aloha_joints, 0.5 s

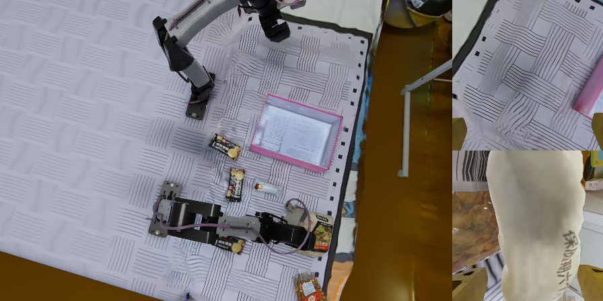R joints 5 112 63 5 5 -86, 495 -198 53, 72 -1 -69, 69 -1 72, 70. L joints 44 76 99 -82 7 11, 218 407 321, 44 26 -86, 51 -86 0, 94. Camera 215 -168 1097, -5 19 -98, 96 27 0
[0.760, 1.334, 1.725, -1.437, 0.118, 0.185, 1.00, 0.091, 1.958, 1.094, 0.092, 0.080, -1.498, 0.74]

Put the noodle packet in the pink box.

[0.760, 1.334, 1.725, -1.437, 0.118, 0.185, 1.00, 0.082, 1.956, 1.111, 0.097, 0.086, -1.492, 0.74]
